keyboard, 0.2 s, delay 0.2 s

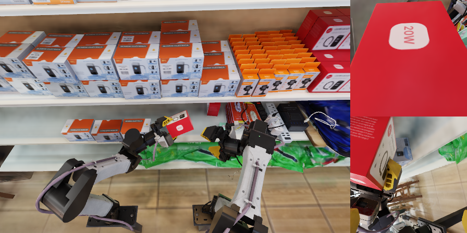R 123 581 331, -73 49 47, 44 87 -23, 86. L -16 592 417, 85 -10 51, 38 80 -47, 52. Camera 748, -1 78 62, 100 1 0

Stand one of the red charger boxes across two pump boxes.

R> a17 r7 w2 k2 q4 j5 x1 L> a11 r1 s19 i5 e4 j2 x15
